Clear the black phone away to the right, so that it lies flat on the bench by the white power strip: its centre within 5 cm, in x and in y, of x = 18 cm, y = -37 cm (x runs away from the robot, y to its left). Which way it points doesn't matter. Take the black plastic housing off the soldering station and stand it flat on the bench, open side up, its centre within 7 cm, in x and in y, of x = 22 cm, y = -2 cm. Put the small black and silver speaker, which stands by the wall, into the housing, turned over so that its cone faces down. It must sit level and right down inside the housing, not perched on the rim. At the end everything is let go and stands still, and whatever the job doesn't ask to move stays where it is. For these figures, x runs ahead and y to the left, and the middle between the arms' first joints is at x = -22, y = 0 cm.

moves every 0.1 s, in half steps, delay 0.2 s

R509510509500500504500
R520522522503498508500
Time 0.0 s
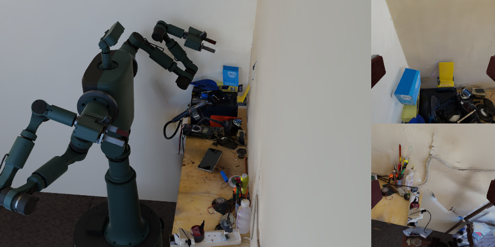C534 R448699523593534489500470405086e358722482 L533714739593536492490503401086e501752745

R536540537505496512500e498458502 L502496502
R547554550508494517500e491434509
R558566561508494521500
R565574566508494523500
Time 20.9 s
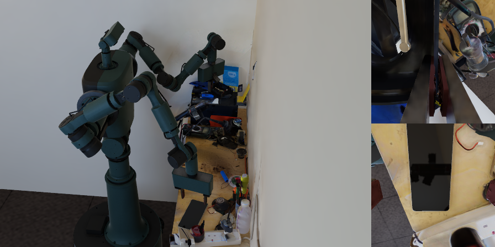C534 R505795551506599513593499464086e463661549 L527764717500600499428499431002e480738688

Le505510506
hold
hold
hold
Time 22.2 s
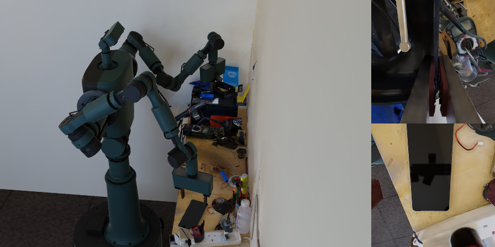C534 R505795551506599513593499464086e463661549 L531762712505600499434503425002e480739688

L528494459497492490499e505512506
L528494453497490490499e503514506
L525496447497490492499e503514506
L520498442497490492499e503516506
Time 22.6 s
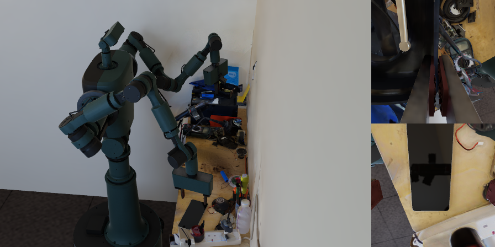C534 R505795551506599513593499464086e463661549 L537760703512599498441506419002e480741689

L514500436495490492499e503518506
L507506433494490497499e503518508
L501510428494492499499e503516506
L495512426496492498499e501518506
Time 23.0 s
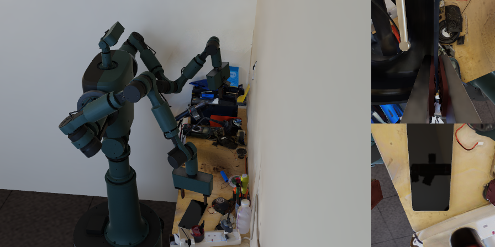C534 R505795551506599513593499464086e463661549 L541760690517598495449505414002e481745690

L487516425496492502499e501518506
L479522428496492504499e501516506
L471526430496490504499e498518504
L463528433497490506499e496518504
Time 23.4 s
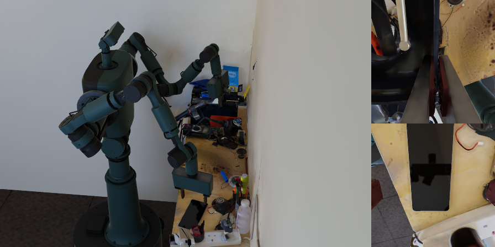C534 R505795551506599513593499464086e463661549 L538763674517598493455502411002e481748692

L460532440499492510499e498516504
L456534444501492510499e498514504
L453534450503492510499e496516502
L452536457503492510499e496514502
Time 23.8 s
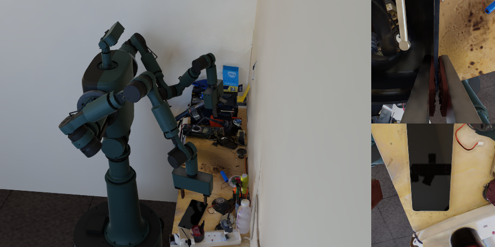C534 R505795551506599513593499464086e463661549 L530769660512599493462498407002e480752692

L452534462503492510499e496514502
L455532470505492510500e496512502
L457528476505494510499e496510502
L464524481505494508499e496508502
